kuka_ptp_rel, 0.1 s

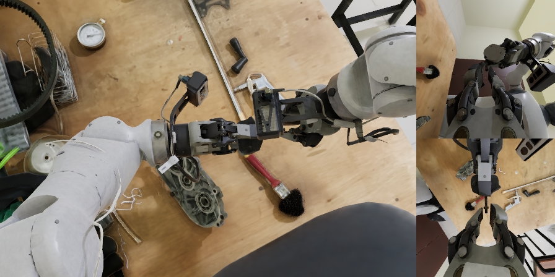R joints 68 -46 -81 -125 4 -19 16, 344 -186 228, 16 46 -87, 94 -35 -1, 15. L joints -6 -99 71 -55 -151 -51 -77, 358 -143 224, -34 -94 1, 9 -2 100, 7. Camera 194 28 1017, 23 -11 -97, -44 -90 0

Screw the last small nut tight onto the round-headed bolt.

R: PTP_REL {A1 -0.02, A2 -0.57, A3 0.10, A4 0.09, A5 0.31, A6 0.09, A7 0.06}
R: GRIP(13.8)
L: GRIP(0.0)
